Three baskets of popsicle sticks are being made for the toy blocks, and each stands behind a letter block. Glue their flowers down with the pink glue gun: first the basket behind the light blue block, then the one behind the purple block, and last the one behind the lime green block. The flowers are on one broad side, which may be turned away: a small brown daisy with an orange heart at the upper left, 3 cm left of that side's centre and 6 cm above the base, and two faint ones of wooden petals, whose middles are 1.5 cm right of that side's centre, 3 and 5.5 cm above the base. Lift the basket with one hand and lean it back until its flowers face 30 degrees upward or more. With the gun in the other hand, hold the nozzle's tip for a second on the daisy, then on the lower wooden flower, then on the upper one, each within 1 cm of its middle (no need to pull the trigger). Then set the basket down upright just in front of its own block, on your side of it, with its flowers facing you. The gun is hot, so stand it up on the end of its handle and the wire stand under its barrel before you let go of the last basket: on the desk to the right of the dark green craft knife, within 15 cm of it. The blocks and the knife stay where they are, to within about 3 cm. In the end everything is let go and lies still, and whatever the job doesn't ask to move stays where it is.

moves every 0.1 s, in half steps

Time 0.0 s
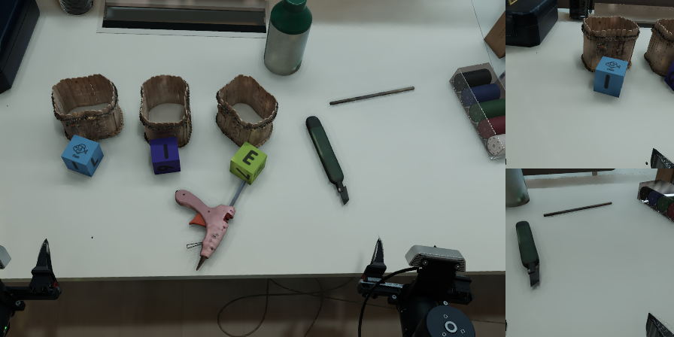C563 R579689312508527596600502491088 L426687308500527596600498500088

R486502501493492490500
R472502503485484481500
R448500507476468463495
R431500511467456448495
R419502510465446438494
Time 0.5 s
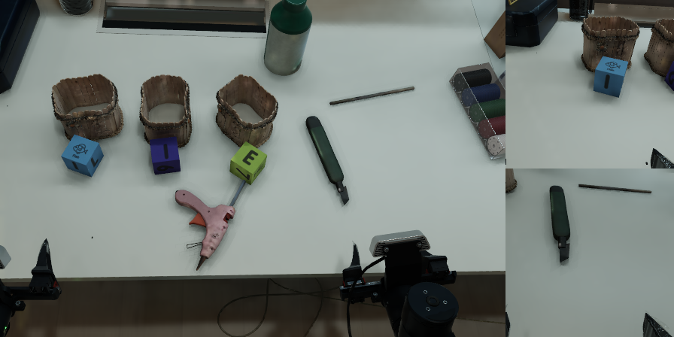C563 R567690313494546589596478517083 L426687308500527596600498500088

R419504510467440436500
R419506508469436438495
R417506508469430442500
R414506506471426446494
R414508506471422448500
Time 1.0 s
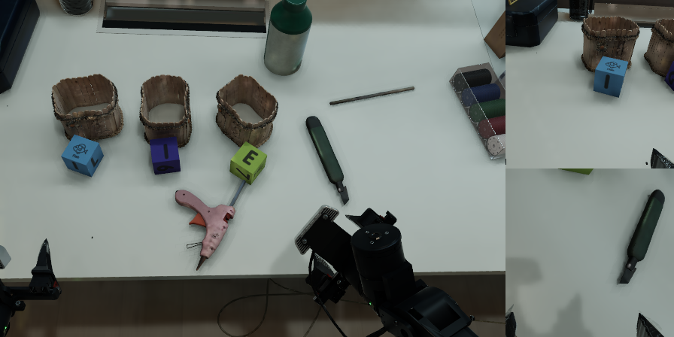C563 R547691316480573565554453570075 L426687308500527596600498500088

R416510504472418451494
R416510502474416453500
R416508498474412457494
R418508498474410461500
R418510496474410465495
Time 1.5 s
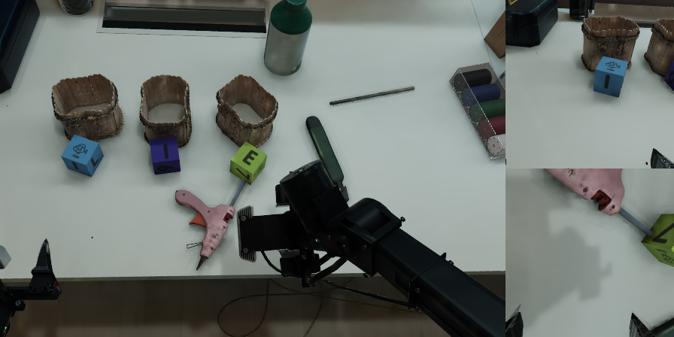C563 R526692320476592531482464592066 L426687308500527596600498500088

R420510494472408469500
R422508492469406472494
R424506490469406474500
R426506488469408478494
R431506486467410482500
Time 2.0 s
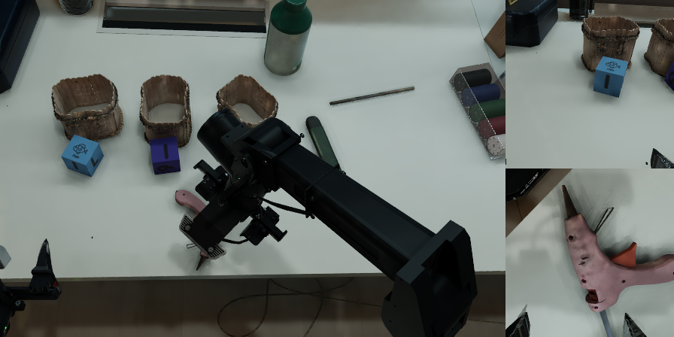C563 R504694324485599495420491559057 L426687308500527596600498500088

R451504484471430487500
R471500481477448489500
R491494482484470493500
R503494482490486497500
R507494484494496498500
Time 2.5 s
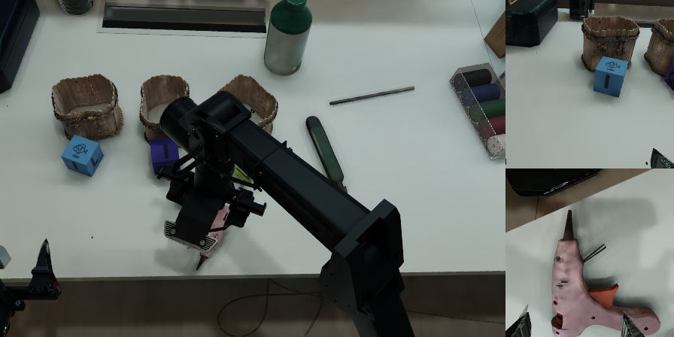C563 R497695323493598481406500534056 L426687308500527596600498500088

R505494488
R505496488
R505494488
R502496492
R502496494
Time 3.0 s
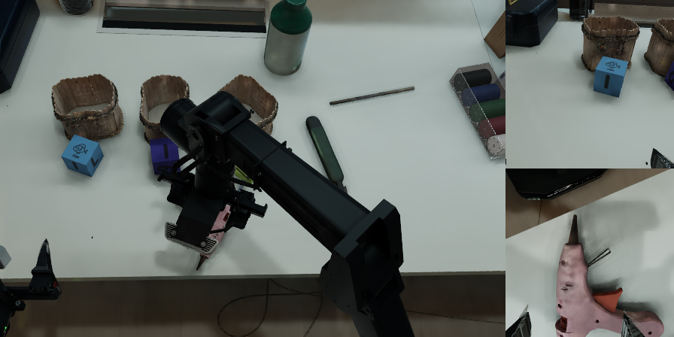C563 R497695322494598480406502534056 L426687308500527596600498500088

R500496498
hold
hold
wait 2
R502510498
R502524496500498502500
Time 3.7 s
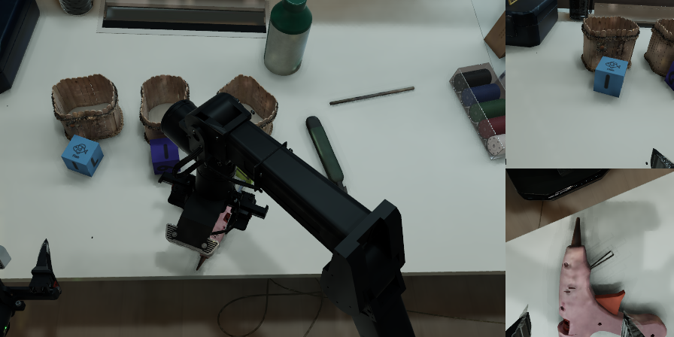C563 R498696321495598479406502534056 L426687308500527596600498500088

R502546496
R502560498500496502500
R500556500
R498546500
R498538500
